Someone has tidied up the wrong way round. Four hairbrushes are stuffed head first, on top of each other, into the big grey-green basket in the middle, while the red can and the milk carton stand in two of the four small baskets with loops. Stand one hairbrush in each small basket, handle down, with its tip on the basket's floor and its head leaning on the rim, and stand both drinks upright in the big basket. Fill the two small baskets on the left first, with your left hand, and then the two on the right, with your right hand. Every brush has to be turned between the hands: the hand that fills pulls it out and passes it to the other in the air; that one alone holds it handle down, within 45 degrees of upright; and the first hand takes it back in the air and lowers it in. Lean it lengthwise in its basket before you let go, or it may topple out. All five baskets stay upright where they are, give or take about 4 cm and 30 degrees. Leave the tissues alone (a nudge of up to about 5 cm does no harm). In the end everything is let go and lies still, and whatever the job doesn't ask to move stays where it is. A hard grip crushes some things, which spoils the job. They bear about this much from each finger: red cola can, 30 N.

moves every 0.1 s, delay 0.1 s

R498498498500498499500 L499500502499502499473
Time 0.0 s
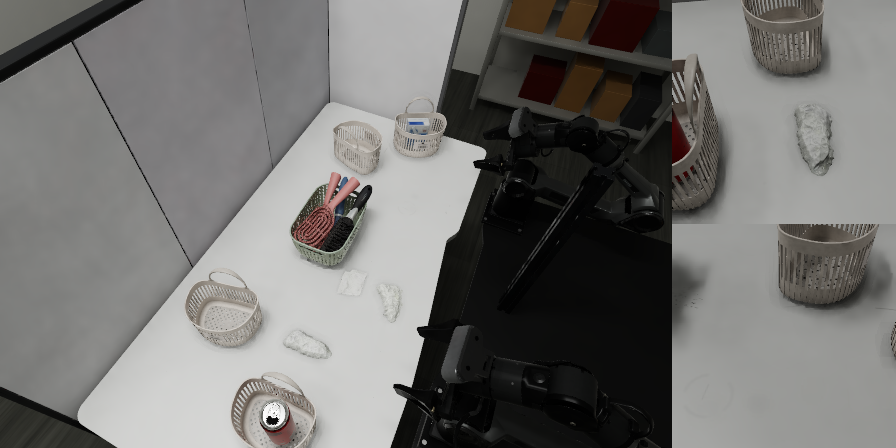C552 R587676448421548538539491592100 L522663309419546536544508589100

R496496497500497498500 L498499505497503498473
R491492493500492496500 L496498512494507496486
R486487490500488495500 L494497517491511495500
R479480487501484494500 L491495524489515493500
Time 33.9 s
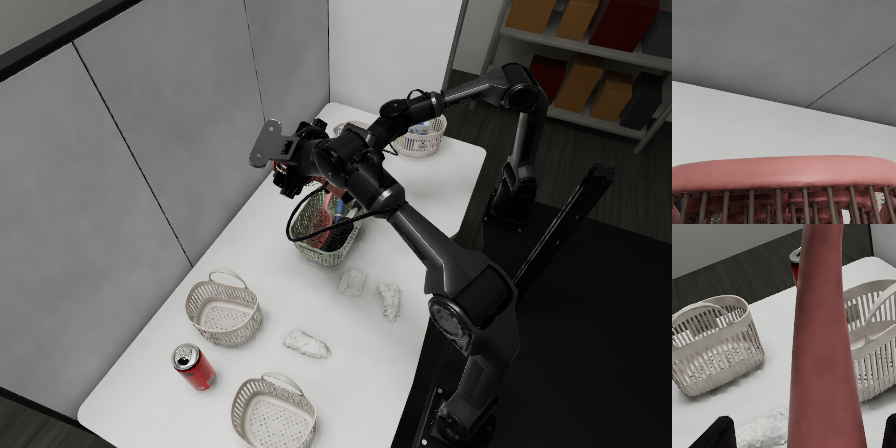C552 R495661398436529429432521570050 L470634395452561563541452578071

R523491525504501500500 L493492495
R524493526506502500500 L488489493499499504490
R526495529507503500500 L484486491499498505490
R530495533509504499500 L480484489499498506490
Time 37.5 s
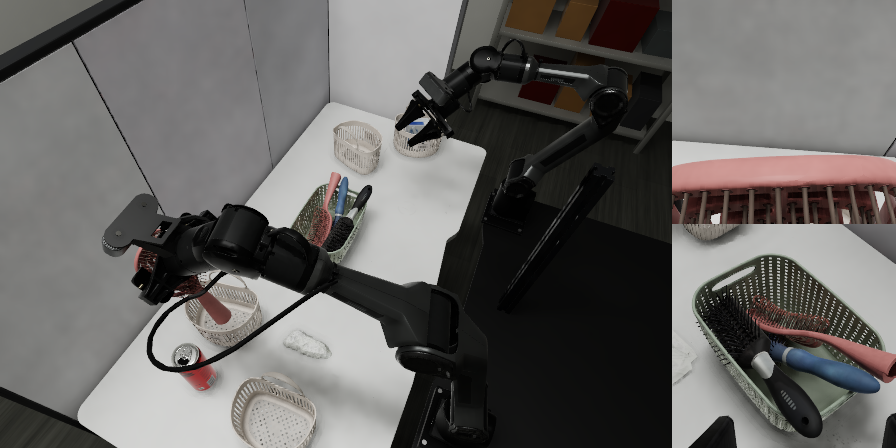C552 R534656438424556468456491590050 L426630332429565527535500594071

L503528477494500492490
L505533473493500491490
L504527478495500492490
L506528478495500492490
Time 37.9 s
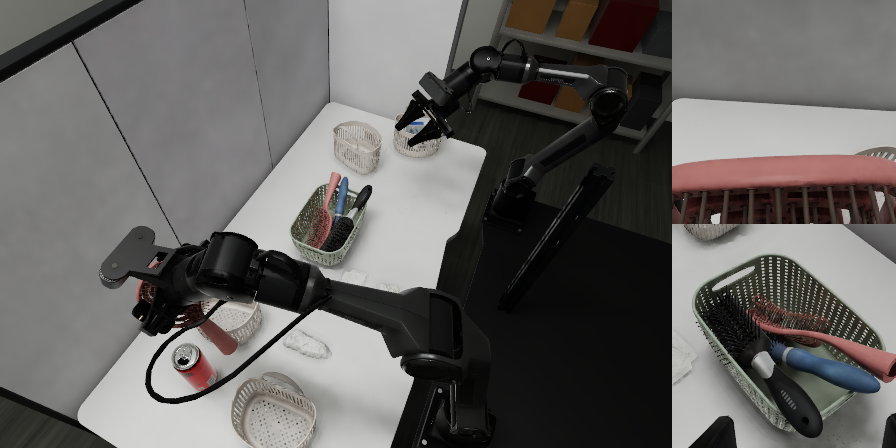C552 R534656438424556468456491590050 L427639324434572522535504593071

L509530477495500491490
L510534474494501490490
L508526480496501492490
L511526481496501491490
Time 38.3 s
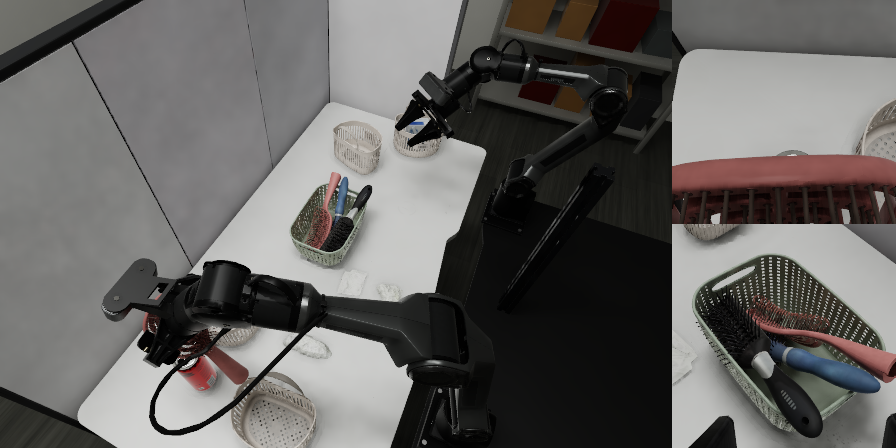C552 R534656438424556468456491590050 L429649315440578518536506593071

L514529480496501490490
L517532478495501489490
L514526483496501492490
L515522490497501493490
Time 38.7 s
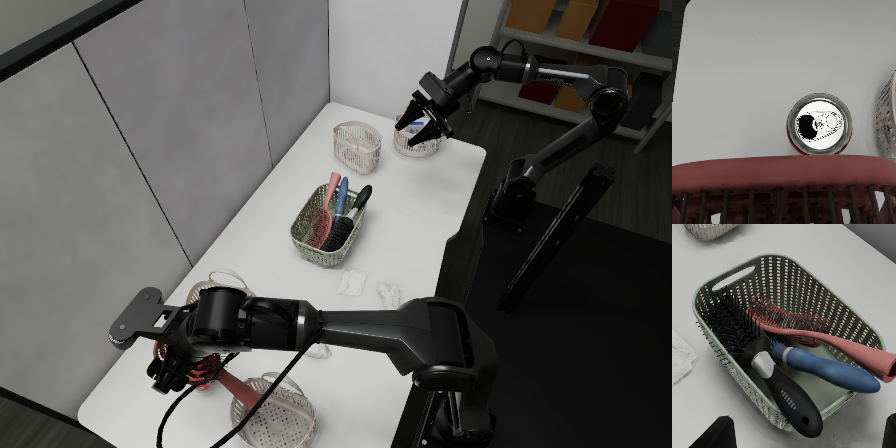C552 R534656438424556468456491590050 L433657309448584514537507592071

L516519494497500493490
L515517496498500494490
L513516496497500495490
L510513497498500496490
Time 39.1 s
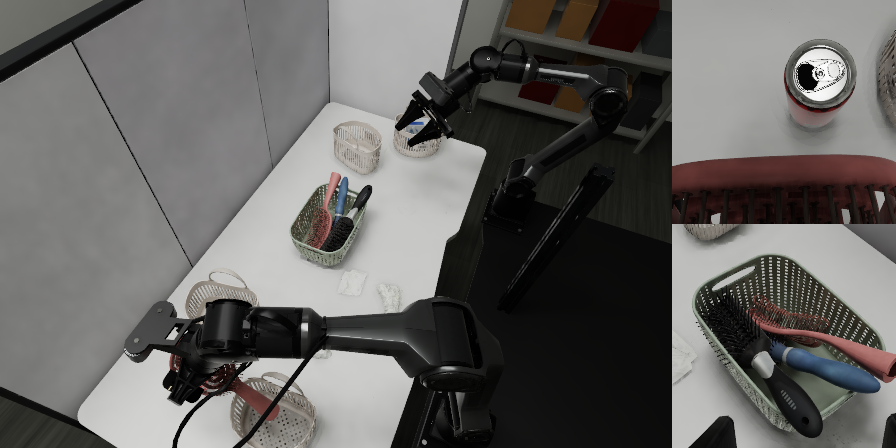C552 R534656438424556468456491590050 L439663308454588513538506592071

L508509499498500497490
L506507501
L506506502
L506506503498500499490
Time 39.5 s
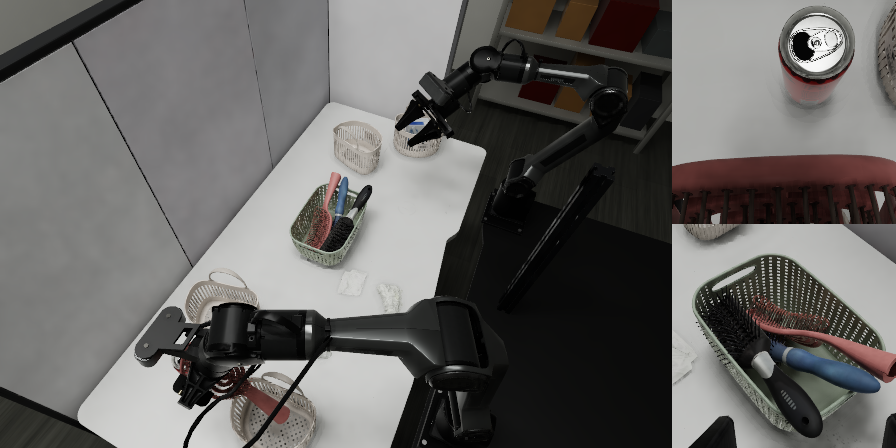C552 R534656438424556468456491590050 L441665307456589512538506592071

L506506504
L506505504498500498490
L503503503
L502502502
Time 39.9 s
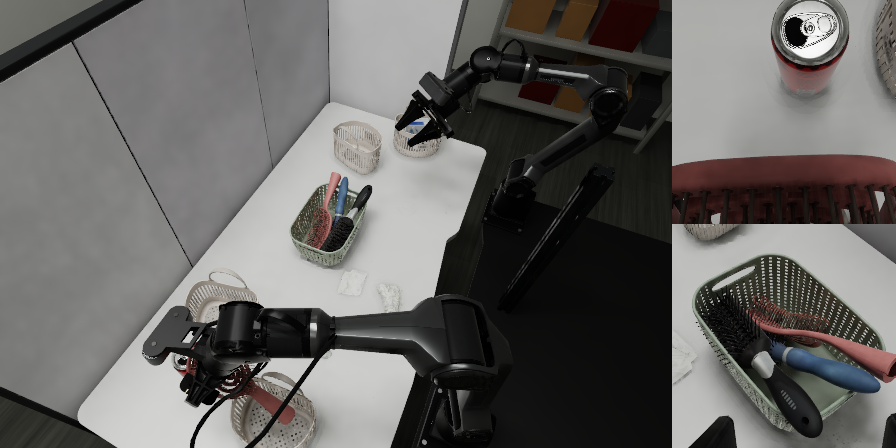C552 R534656438424556468456491590050 L443667308457590511539507592071

L501502502
L501502502
L501502502
L501502502
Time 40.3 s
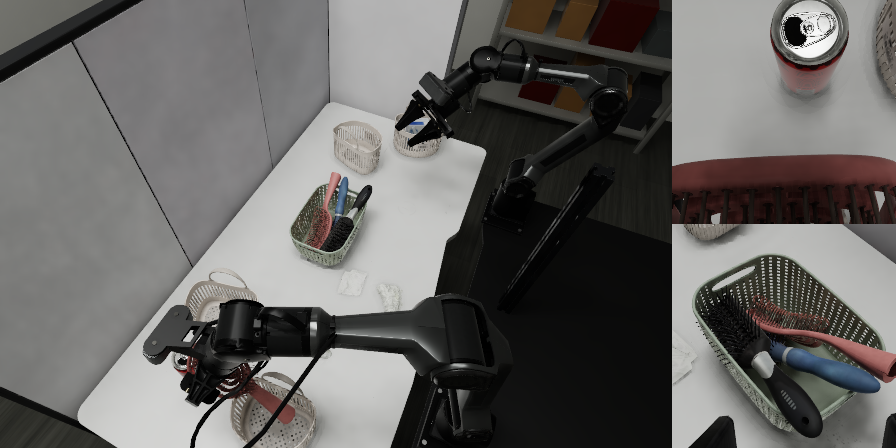C552 R534656438424556468456491590050 L443667308457590511539507592071

L501501501
hold
hold
hold
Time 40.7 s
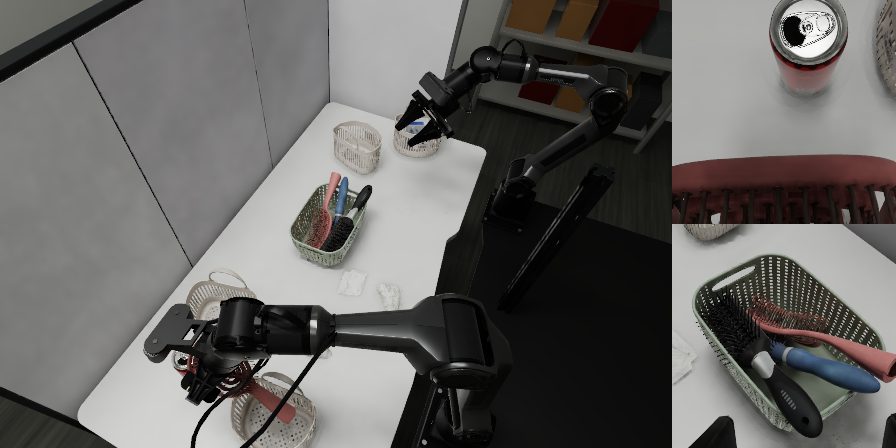C552 R534656438424556468456491590050 L443667308457590511539507592071

L502509500
L504517499500501499490
L505530499
L503537498500502501490
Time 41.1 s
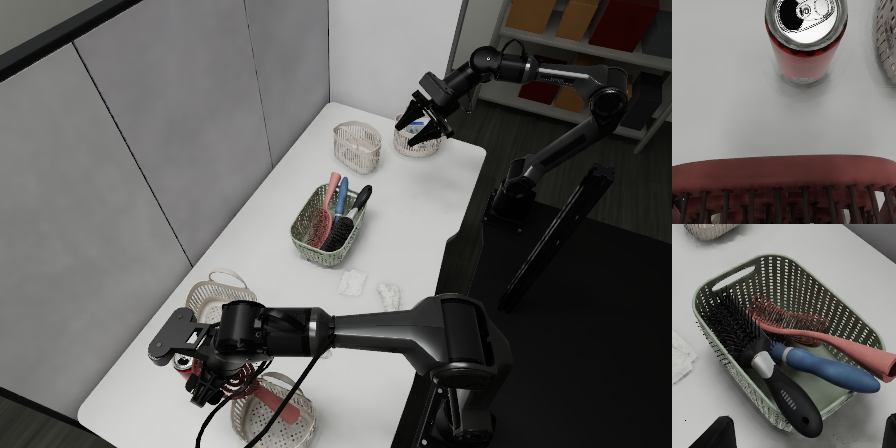C552 R534656438424556468456491590050 L445672308460591510539507592071

L502538499500503502490
L500537499500502503490
L499534499500501503490
L497531498
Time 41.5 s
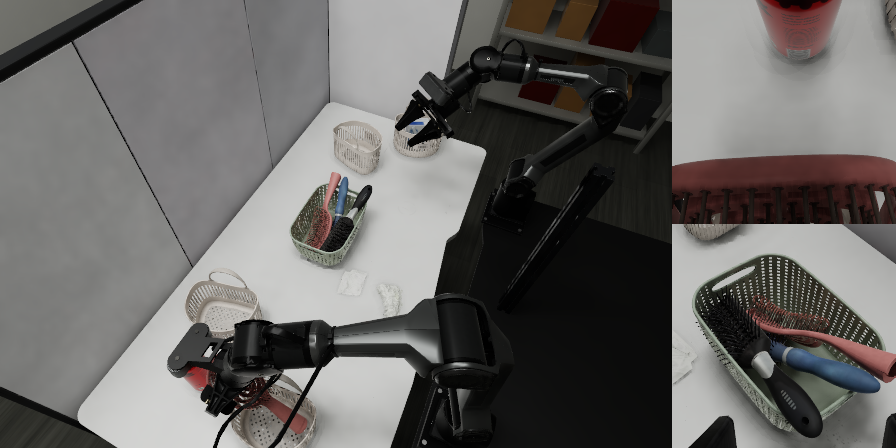C552 R534656438424556468456491590050 L447685308460591510541508591071

L497525499
L497521500
L497518500
L498517500
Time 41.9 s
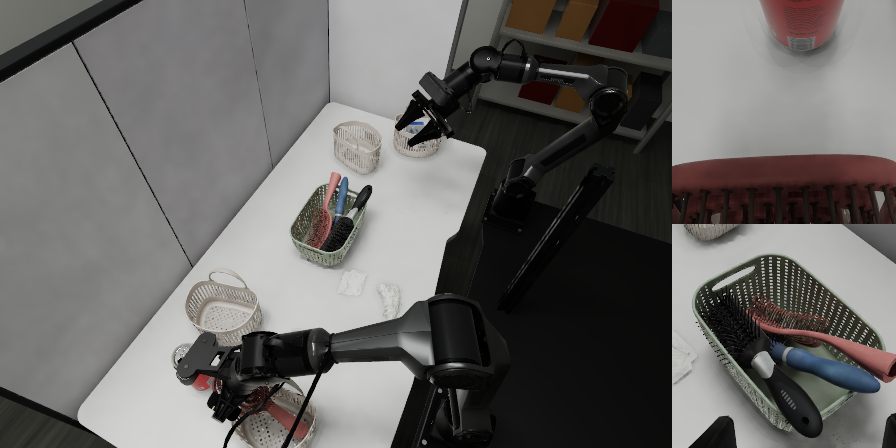C552 R534656438424556468456491590050 L447692307460591510541508591071

L498515500
L499514499
L498511500
L498511500
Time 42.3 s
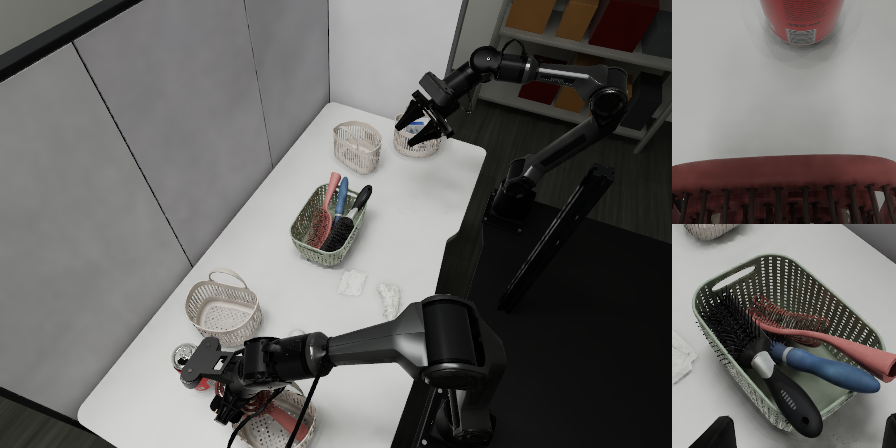C552 R534656438424556468456491590050 L447696307459591510541508591071

L498511499
L499511499
L499508499
L499505499
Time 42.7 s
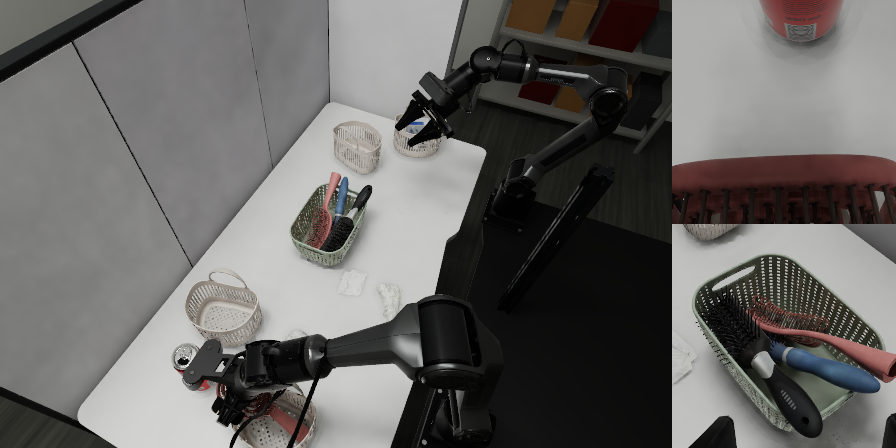C552 R534656438424556468456491590050 L447698307459591510541508591071

L498504499501499501524
L499504499501499500524
L499503500501499500520
L500503500
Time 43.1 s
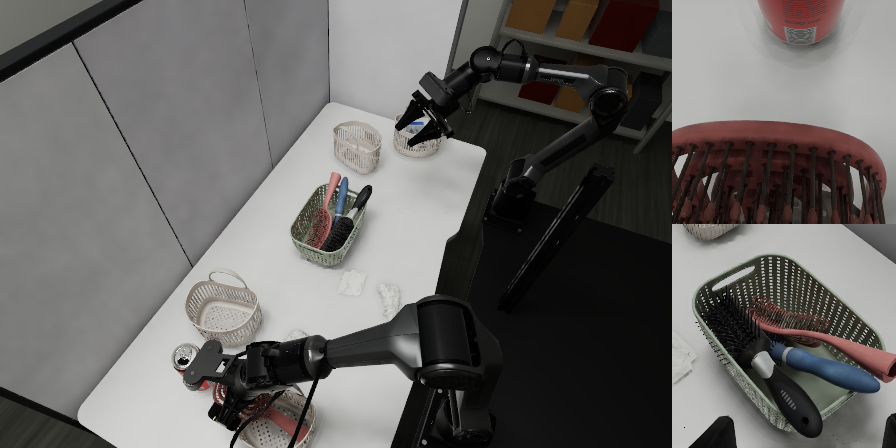C552 R534656438424556468456491590050 L446699308459590511541508591094

hold
hold
hold
hold
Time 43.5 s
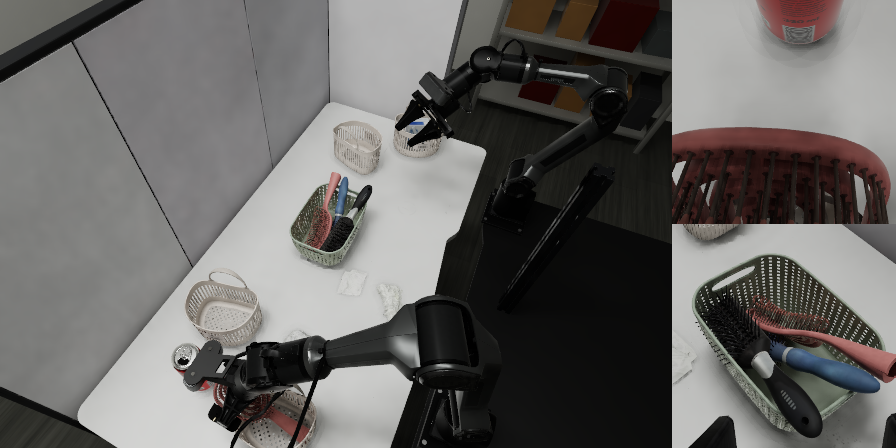C552 R534656438424556468456491590050 L446699308459590511541508591094

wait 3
R497500505499500499500 L502496499
R494500511498500498500 L504492499
R489501523495501497500 L508480498
R484502531491501496500 L511468497
R488502524492500497500 L510472497
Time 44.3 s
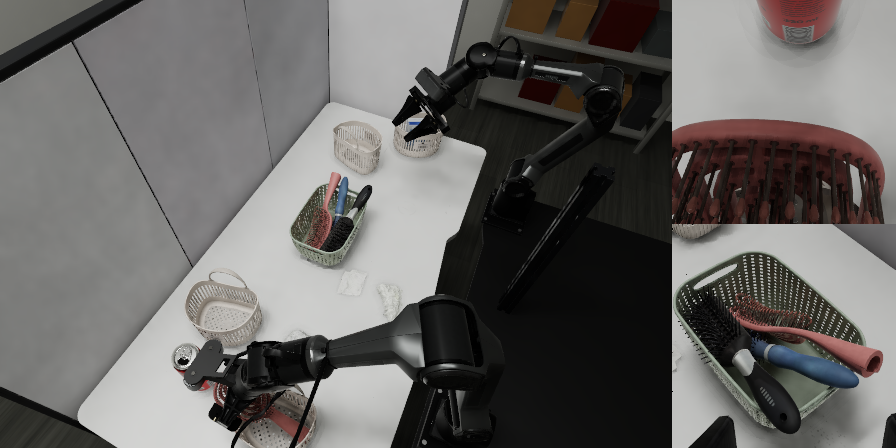C552 R531656445424557469459494591050 L448695308459590511541507591094

R489501521492500497500 L508466497
R490500521492500498500 L507461497
R489500525492500497500 L508454497
R491500521493500498500 L506452502499502500500
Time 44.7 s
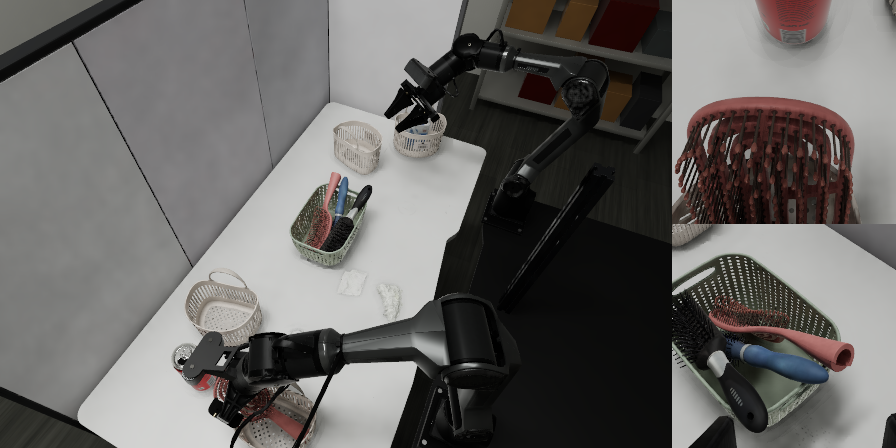C552 R528657453425557467461502592050 L450685307459590512541507591094

R493500517494499499500 L505453507499504500500
R496500510495499499500 L504463508499504500500
R497500505496498500500 L503473520498508500460
R498500501497498500500 L502481532498512501460
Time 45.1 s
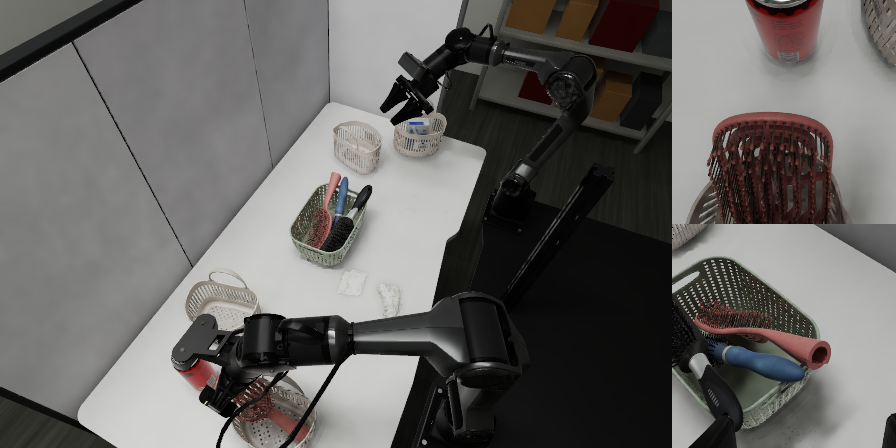C552 R527657458425557466462505592050 L450673309459590513545507589080

R499499499497499500500 L501487530498511501470
L501495532497513501489
L501501536497514500500
L501504542496517501500
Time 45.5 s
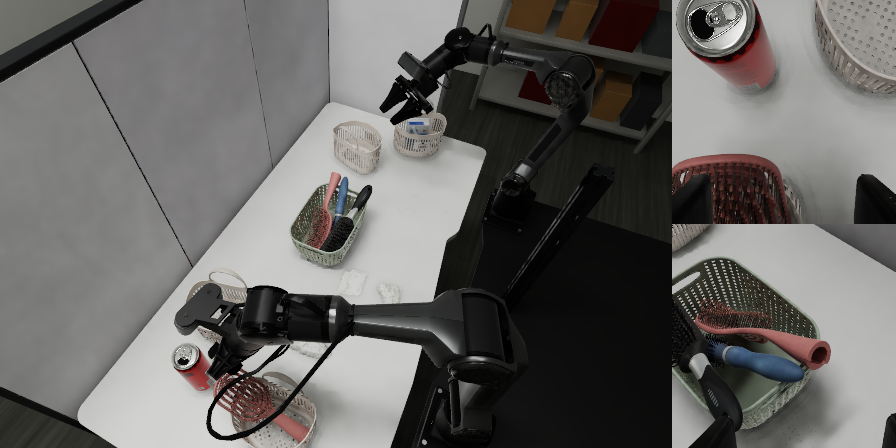C552 R527657458425556465461506592050 L449670321459590518556509582050

L502504545497517501500
L502503545497517502500
L502502545497517503500
L500500531498512504500
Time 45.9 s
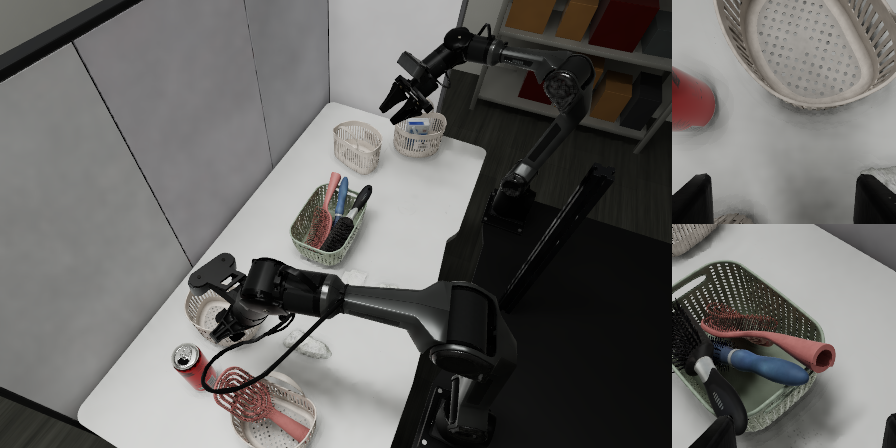C552 R526657458425556464461507592050 L451673336463590523571511570050

L502500531498512504500
L504500535498513504500
L506502542498516504500
L504500533498512504500
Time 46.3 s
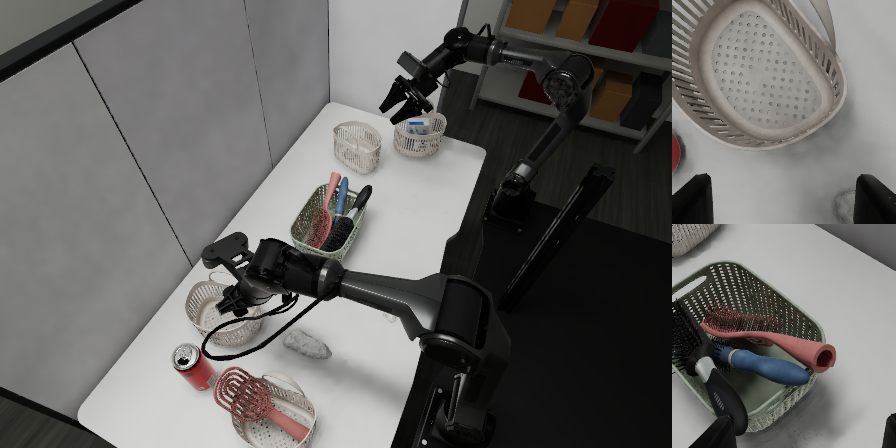C552 R526657458425556463461507592050 L453675347465590527580513559050

L506500533499512504500
L508500536499513504500
L510501542499515504500
L508500533499512504500
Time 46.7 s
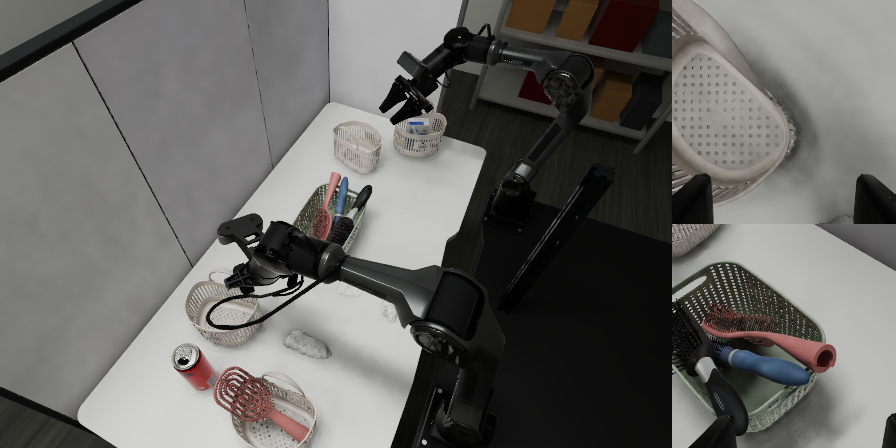C552 R526657458425556463461507592050 L455676356467589531586515549050

L510500532499512504500
L512500535499513504500
L515501541499515504500
L512500532499512504500
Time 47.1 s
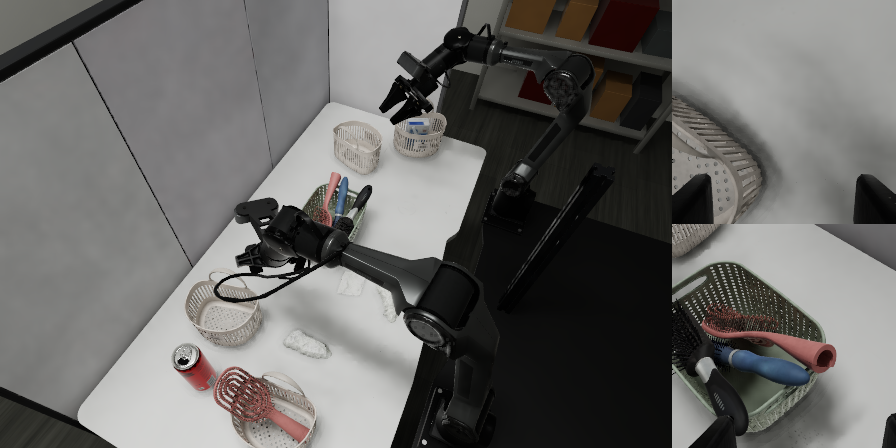C552 R526657458425556463461508592050 L459678368469589535591517537050

L514500531499512504500
L516501533499512504500
L519501538500514505500
L515500531500512504500
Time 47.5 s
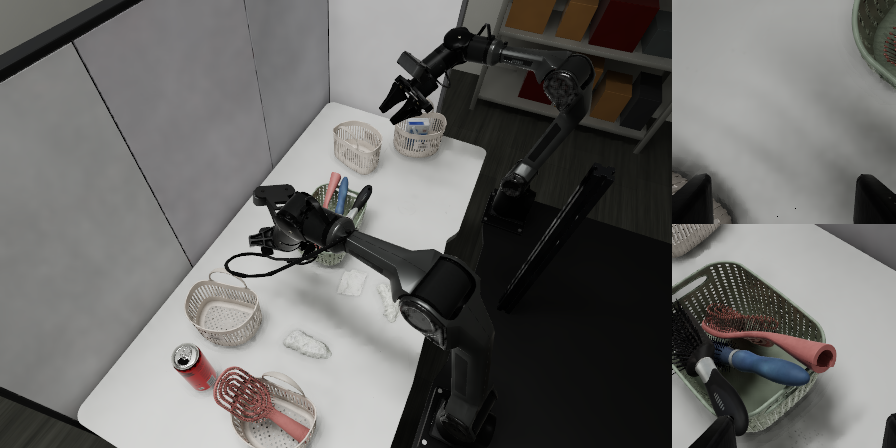C552 R526657458425556463461508592050 L466680380473588538596520522050

L517500530500512504500
L520500532500512504500
L524501537500514504500
L519500529500511504500
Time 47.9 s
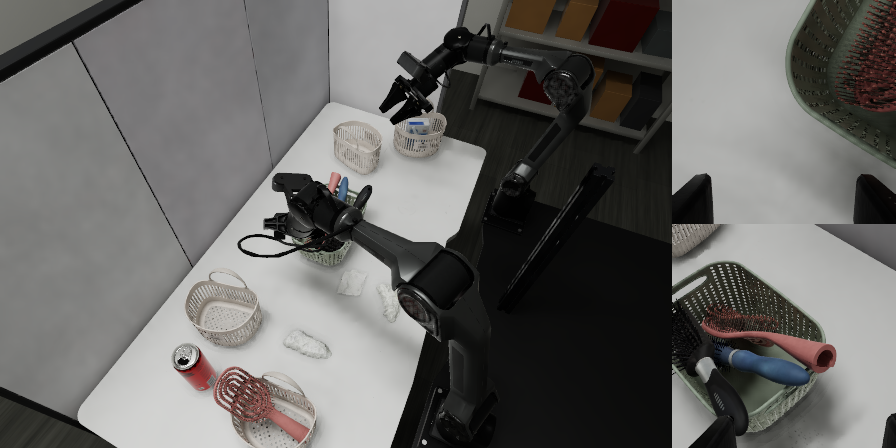C552 R526657458425556463461508592050 L473682390476588541597522509050

L520499528500511504500
L523500529500512504500
L527500534501514505500
L522500527501511504500
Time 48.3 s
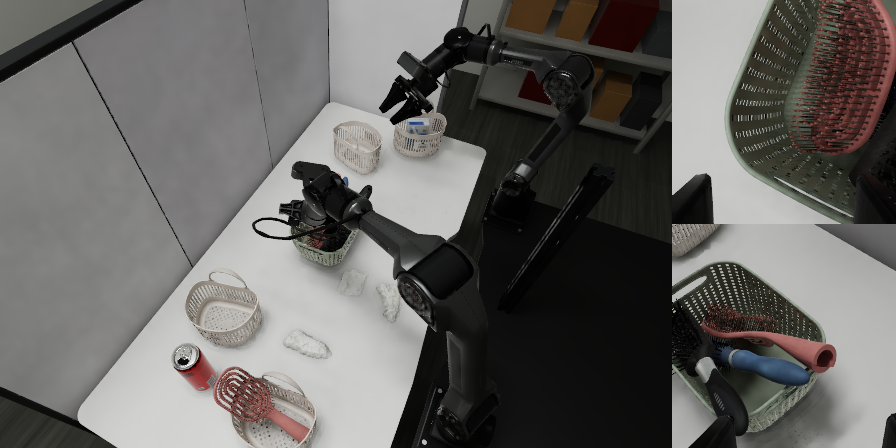C552 R526657458425556463461508592050 L480683399480588544597524496050

L523500526501511504500
L525500527501512504500
L530500531501514504500
L525499525501511504500
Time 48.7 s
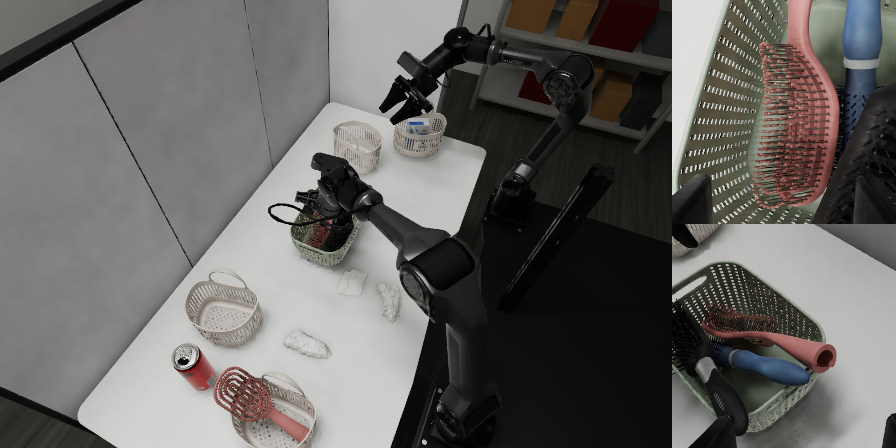C552 R526657458425556463461508592050 L489685407484587547595526484050

L526499524501511504500
L529500525501511504500
L532500527501513504500
L527500522501511504500
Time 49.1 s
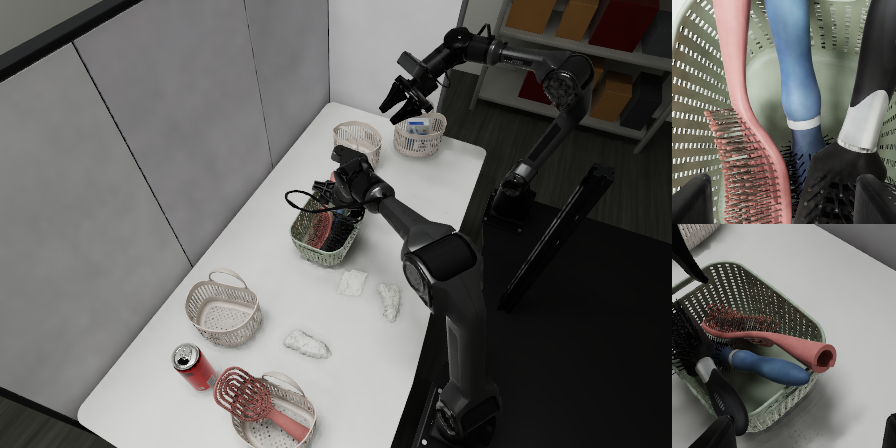C552 R526657458425556463461508592050 L498687415488587549592528473050

L524499518501510504500
L521498516502508503500
L519497515502507503500
L516497514502507503500
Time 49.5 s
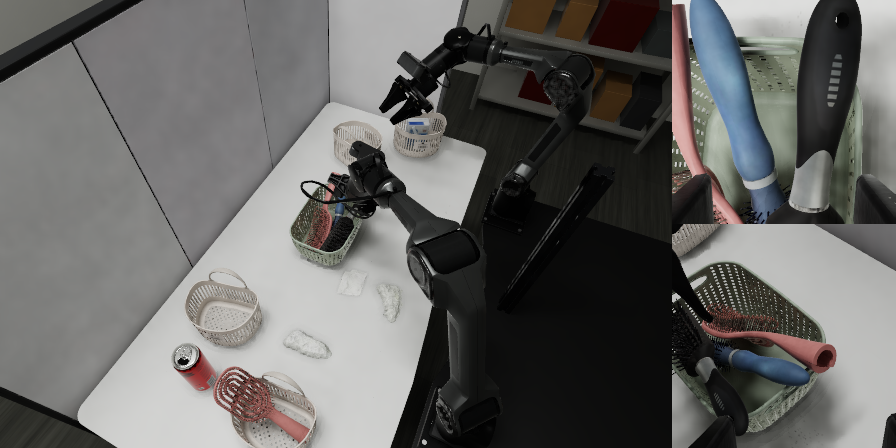C552 R526657458425556463461508592050 L506688419491586550589530465050

L514497512501506503500
L511496510501505502500
L510496509501504502500
L509496507501503502500
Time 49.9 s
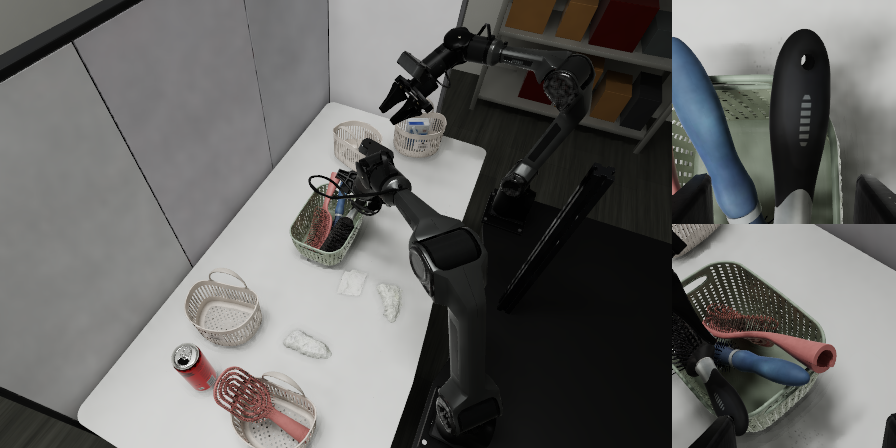C552 R526657458425556463461508592050 L509689422492586551586531460050

L510497507501503502500
L510497507501504502500
L508497507501503502500
L505496505501502502500
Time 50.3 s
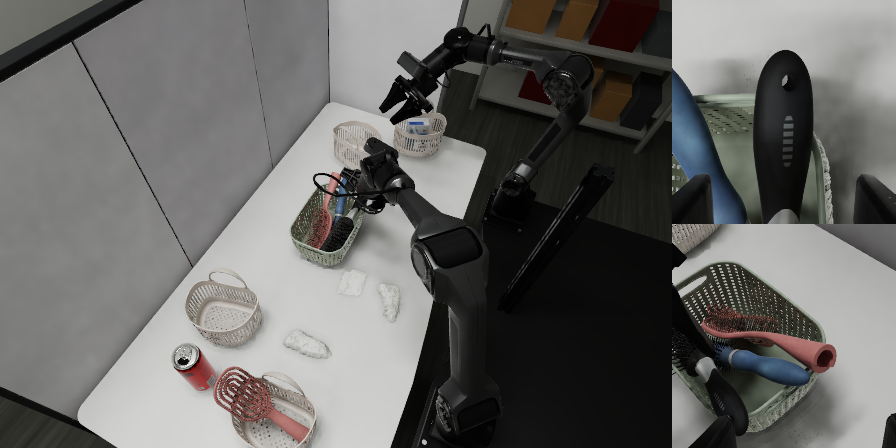C552 R526657458425556463461508592050 L512689423494586551585531458050

L503495505
L501494504
L501494504
L501495503
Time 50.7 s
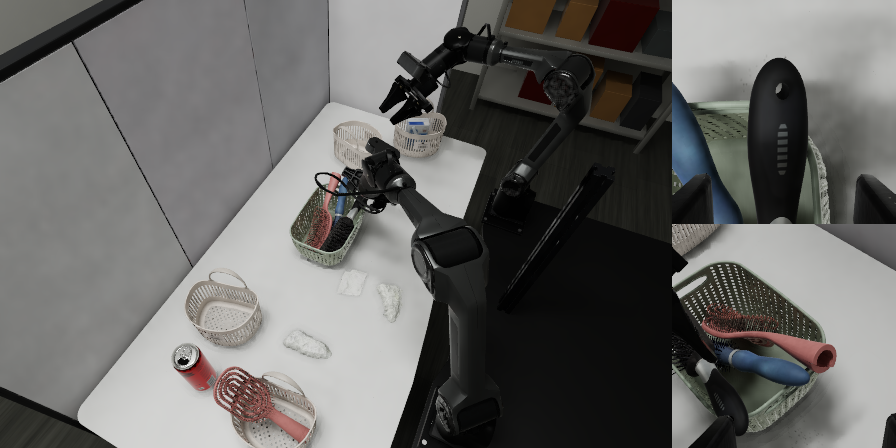C552 R526657458425556463461508592050 L512689424493586551585532458050

L501495503
L501496502
L501497502
L501498501
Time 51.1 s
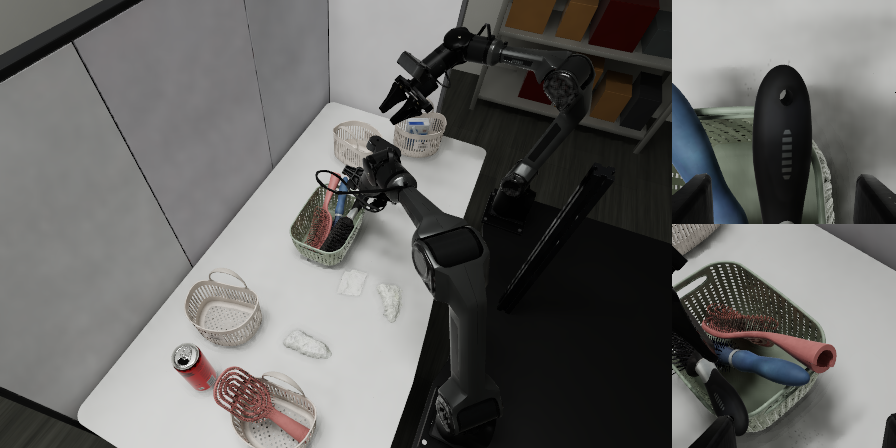C552 R526657458425556463461508592050 L513688424493585551584533457050

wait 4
L500503502
L500507505500501500500
L500515511501501501500
L500522516
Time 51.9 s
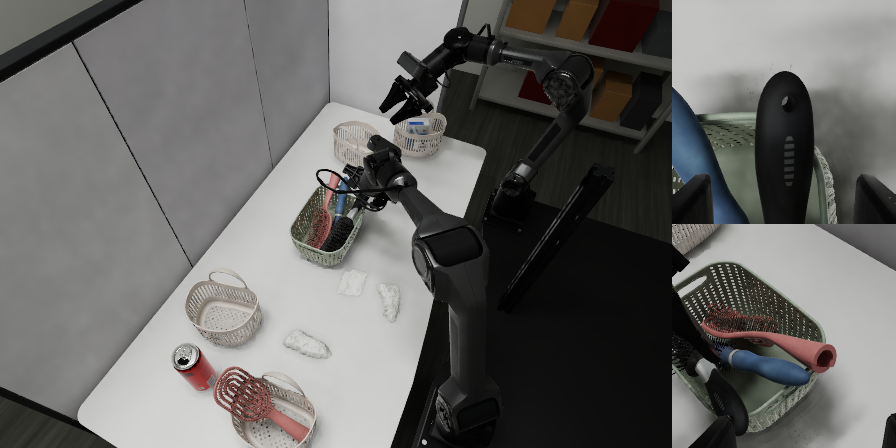C552 R526657458425556463461508592050 L513690426493585552584534457050

L501526518500502502500
L500526517
L499523514
L498519512
